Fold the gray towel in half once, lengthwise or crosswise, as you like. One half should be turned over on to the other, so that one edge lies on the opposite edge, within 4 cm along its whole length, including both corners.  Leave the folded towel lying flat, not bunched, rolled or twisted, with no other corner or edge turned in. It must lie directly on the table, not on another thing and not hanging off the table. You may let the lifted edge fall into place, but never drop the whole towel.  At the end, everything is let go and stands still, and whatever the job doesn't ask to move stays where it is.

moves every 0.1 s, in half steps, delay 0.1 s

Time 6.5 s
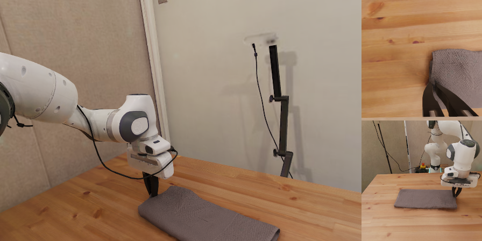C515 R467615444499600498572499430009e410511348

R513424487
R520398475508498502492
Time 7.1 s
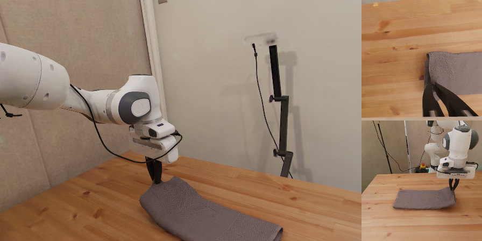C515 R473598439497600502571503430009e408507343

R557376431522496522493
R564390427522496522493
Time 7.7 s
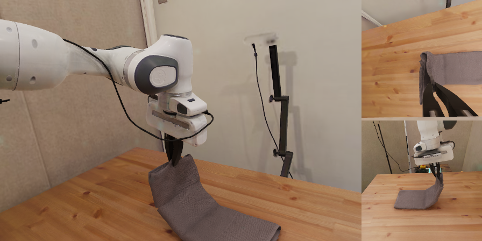C515 R491576420484598514569521431009e410505334

R596464417524496521493
R603486421524496521493
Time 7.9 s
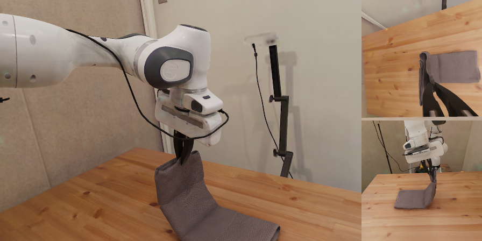C515 R498572412479596518568528432009e413506332

R606500423524496521493
R607518426525496520493
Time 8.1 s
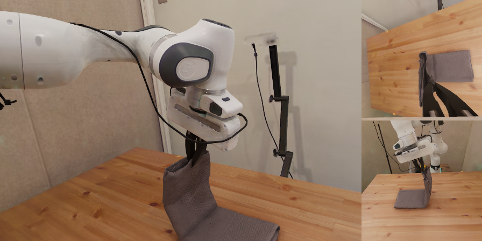C515 R505572404475594522567534433009e418508331

R607528426525496520493
R605542430525496520493
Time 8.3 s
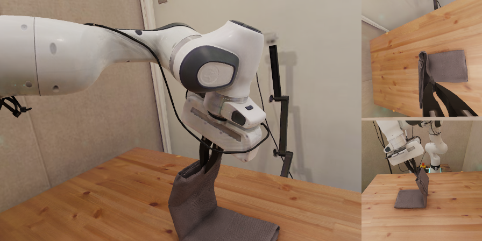C515 R513574396470592526565540435009e424511330

R603552433525498517493
R595564442523498516493
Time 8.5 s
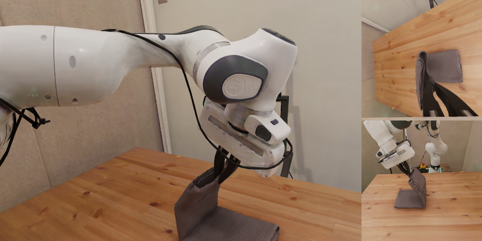C515 R520578389466589530562546437009e431516329

R588574450522498513493
R574574462518496508493
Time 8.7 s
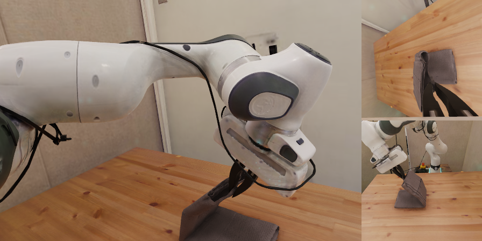C515 R526585383462586533560550438009e438521328

R564572471516496505493
R550558483513498501493
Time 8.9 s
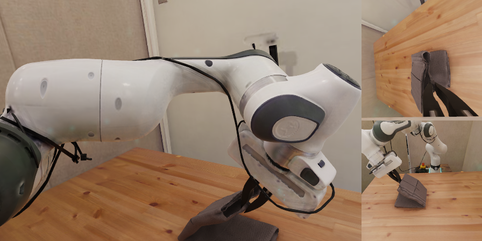C515 R531592378460585535559553439009e443527327

R540546491512498500493
R532528498511498497493
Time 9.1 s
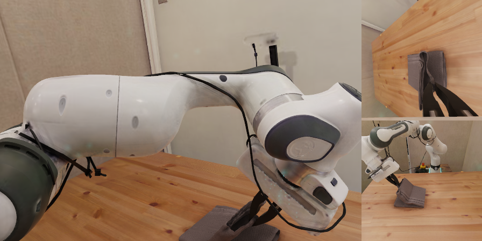C515 R534599376458584535559554440009e447531326

R528516500511500497493
R523504504511500497493
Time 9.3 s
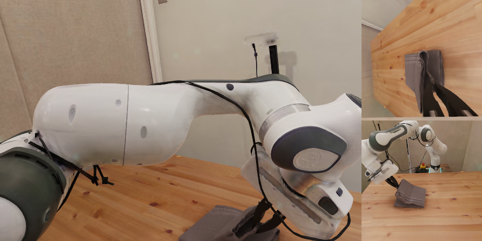C515 R535602375457583535559555441009e448534326

R519496507509502496493
R516490507509502496493
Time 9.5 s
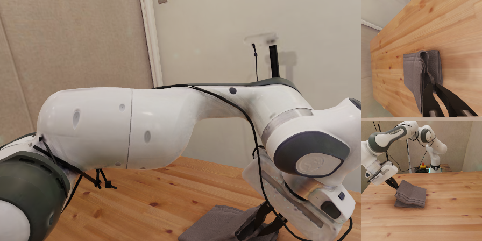C515 R536604375457583535559555441009e449535326

R516486507509502496493
R515486506509502496493
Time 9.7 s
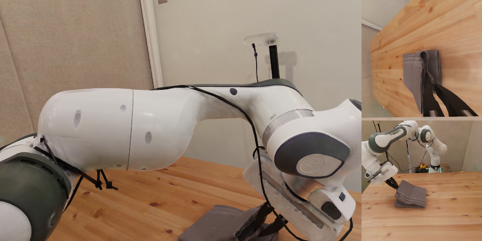C515 R536604375457583535559555441009e449535326

R515488506509502496493
R514488508509502496493
R514488508509502496493
R514488508509502496493
R514488508509502496492
R514488508509502496493
R513490505509502496493
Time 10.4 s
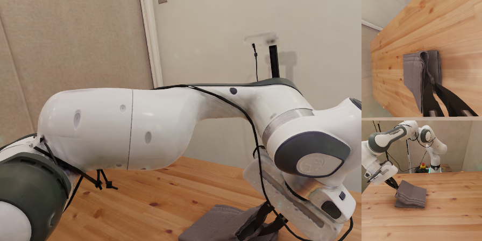C515 R536603375458583536559555441009e449535326

R512492503507502497493
R509496501
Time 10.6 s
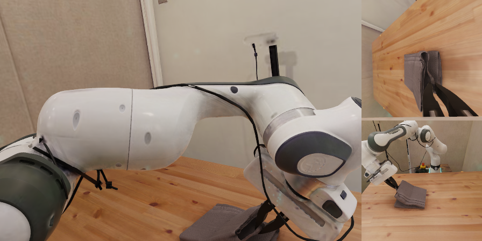C515 R537602376458583538559556442009e449535326

R506498501
R505500503
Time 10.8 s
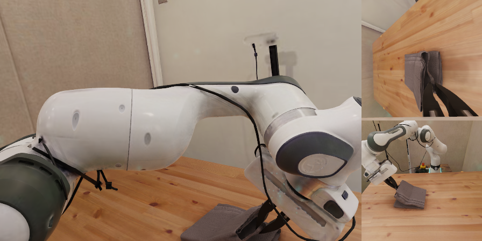C515 R537602375458583538559556442009e449535326

R505500503
R505500503
R511500497502500497514
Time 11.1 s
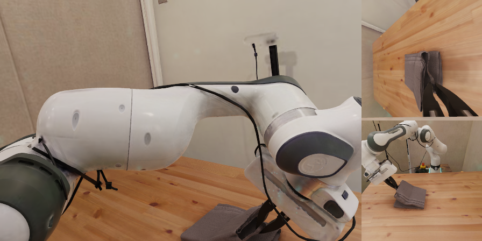C515 R537602375458583538559556442009e449535326

R517500491500500493511
R526494483497500489520
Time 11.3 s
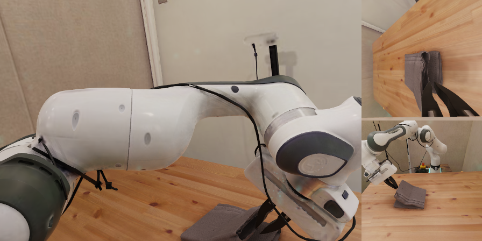C515 R538602375459583538559556442016e449535326

R531490474494500487513
R532472470489500484525
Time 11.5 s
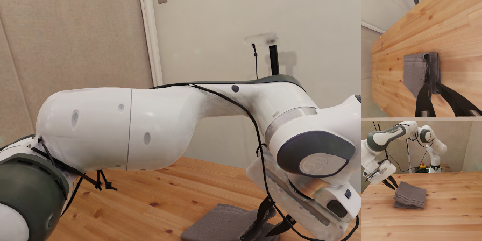C515 R539601375461584538560555442029e449535325

R531456467482498480519
R525430470477498477508
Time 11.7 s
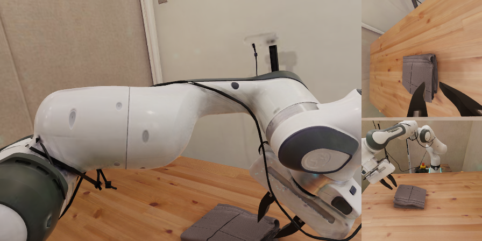C515 R542600373464585538562552441046e449535325

R516408477471500474500
R506398485470500473500
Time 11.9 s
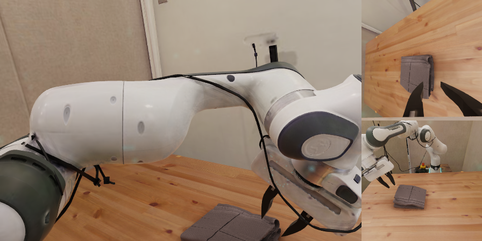C515 R544595371468589534565546440050e449534326

R498396492470502475500
R493418491475502480500
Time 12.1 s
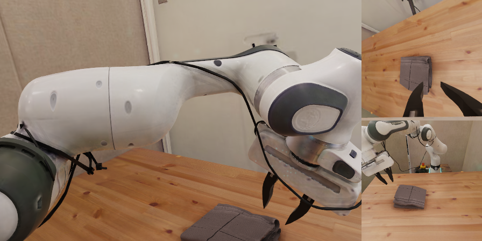C515 R545587371474592529568538438050e446531327

R493442489479504485500
R495472485485504491500
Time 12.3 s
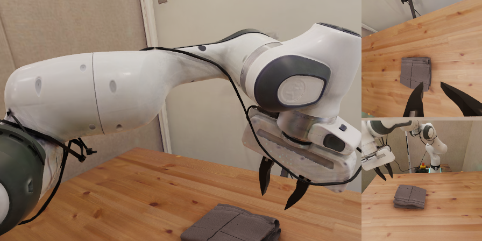C515 R545580372479595524570532437050e444528328

R496492484489504496500
R496504484492504498500
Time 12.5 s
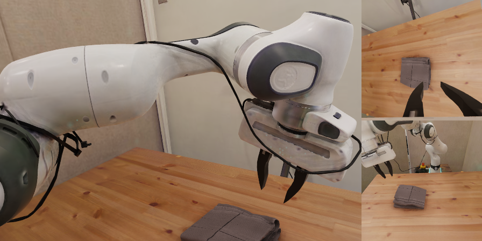C515 R545577372481596522571529436050e443527329

R498506485492504498500
R497506486492504498500
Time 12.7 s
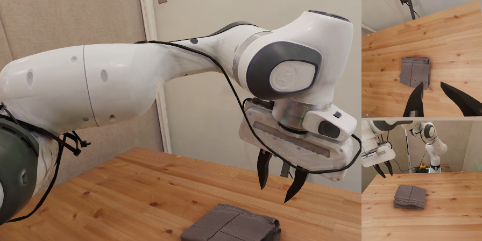C515 R545577371481596522571529436050e443527329

R495504488492504498500
R494504487491504499500
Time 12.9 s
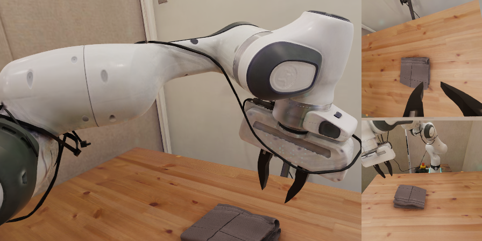C515 R545577371482596522571528435050e443527329

R494504487491504499500
R494504487491502499500
R494504487493502500500
R493504489493502500500
R493504489493502500500
R493504489493502500500
R493504489493502500500
R493504489493502500500
R493504491494502499500
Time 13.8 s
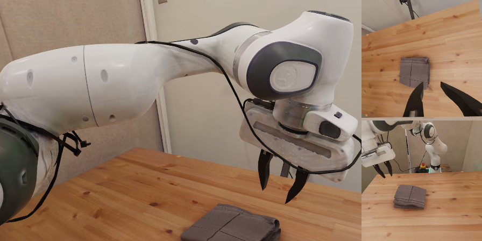C515 R545578371482596521571528435050e443527329

R492502493
R493500496
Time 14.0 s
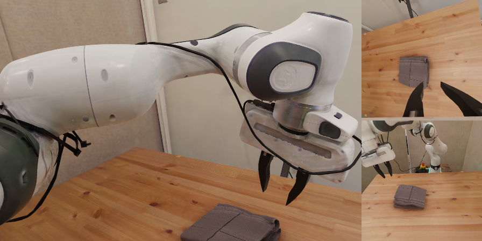C515 R545578370482596520570527434050e443527329

R495496497
R497496498
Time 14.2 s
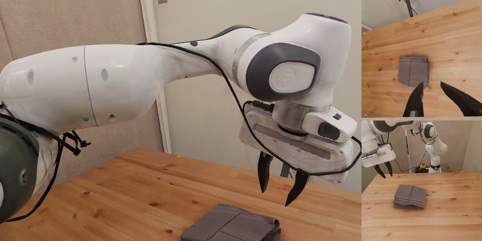C515 R545578370481596519570527434050e442526329

R497496498
R498496499
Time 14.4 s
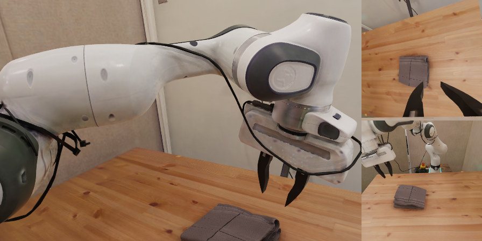C515 R545578370481596519570527434050e442526329

R498496499
R498496499
R498496499
R498496499
R498496499
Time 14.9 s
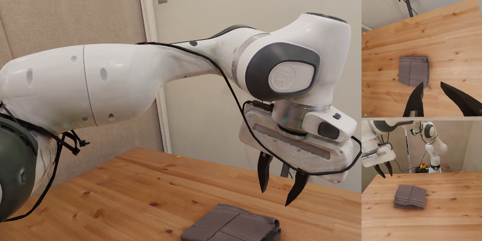C515 R545578370482596519570526434050e442526329

hold
hold
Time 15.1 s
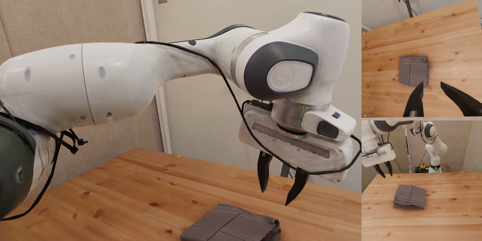C515 R545578370482597519570526434050e442525329

hold
hold
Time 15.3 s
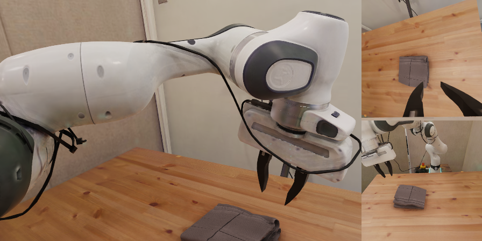C515 R544578370482597519570526434050e441525329

hold
hold
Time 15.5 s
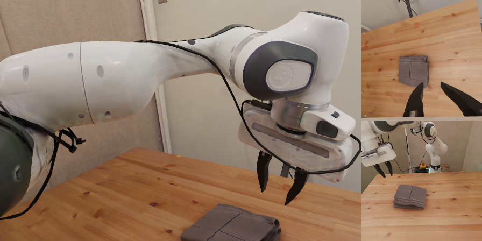C515 R544578370482597519570526434050e441525329

hold
hold
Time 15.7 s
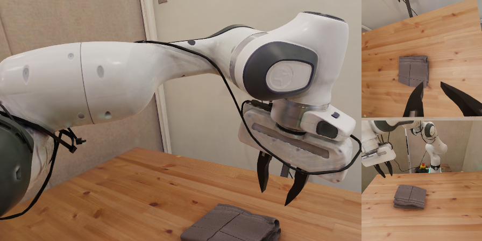C515 R544578370482597519570526434050e441525329

done
